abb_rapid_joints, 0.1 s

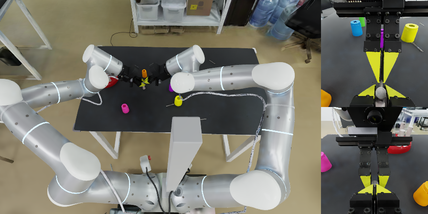R joints 10 -65 13 98 -19 73 -54, 610 128 74, -1 78 -63, 100 1 0, 2. L joints 33 -42 -22 106 24 53 85, 610 154 51, 2 -71 -71, -100 -3 0, 13. Camera -85 8 969, 50 3 -87, 4 -100 -1
T_ROB_R: MoveAbsJ [10.2,-65.0,12.7,97.6,-19.3,73.0,-54.4], vmax, fine, tool0;
T_ROB_R: g_MoveTo 1.8;
T_ROB_L: MoveAbsJ [32.5,-41.7,-21.5,105.7,23.8,53.0,85.4], vmax, fine, tool0;
T_ROB_L: g_MoveTo 12.7;

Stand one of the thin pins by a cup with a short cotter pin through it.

T_ROB_R: MoveAbsJ [10.7,-65.6,12.5,97.1,-19.3,73.3,-54.1], vmax, fine, tool0;
T_ROB_R: g_MoveTo 0.0;
T_ROB_L: g_MoveTo 0.0;
